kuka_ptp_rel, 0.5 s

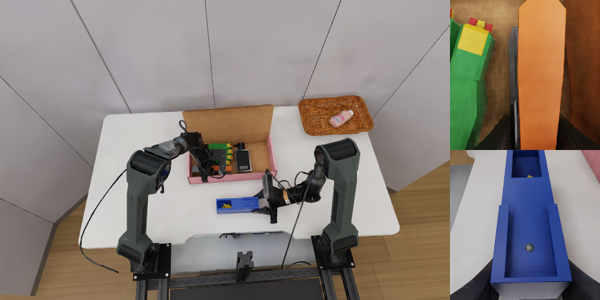R joints 13 122 -21 -70 -56 -8, 172 -79 29, 1 83 -56, 100 -1 0, 45. L joints -25 125 -74 -21 46 80, 322 83 26, -10 -24 -96, -99 3 10, 31. Camera -147 23 1051, 48 0 -88, -4 -100 -2

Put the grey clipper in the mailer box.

R: GRIP(0.0)
L: PTP_REL {A1 0.05, A2 0.34, A3 -0.01, A4 -0.11, A5 -0.27, A6 0.21}
L: GRIP(0.0)
